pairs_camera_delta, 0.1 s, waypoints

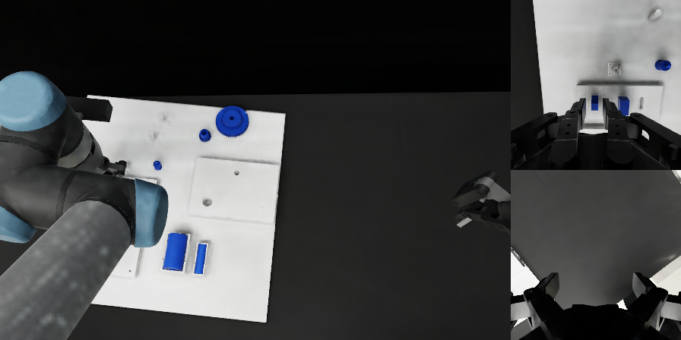R 271 82 545, 2 34 94, 77 59 -24, 85. L -269 19 851, 0 35 94, 99 9 -4, 22. Camera 848, 0 -36 -93

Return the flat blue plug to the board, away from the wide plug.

R: position x=+0 y=+0 z=+0 | L: position x=+0 y=+3 z=+7 rotation rx=-0.2 ry=+0.1 rz=+0.3
